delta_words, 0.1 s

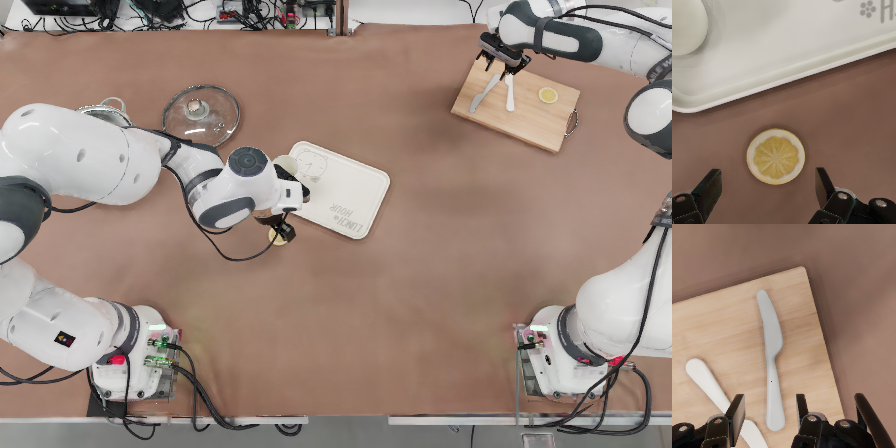R 459 950 826, 1 100 1, -75 0 66, 44. L -172 999 356, 0 100 0, 75 0 -66, 74. Camera 1048, -1 94 35, 100 1 0

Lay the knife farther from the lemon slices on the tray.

R right 5 down 12 away 6 tipnear 1 ccw 1 tipleft 1 open 1 L tipaway 0 close 1
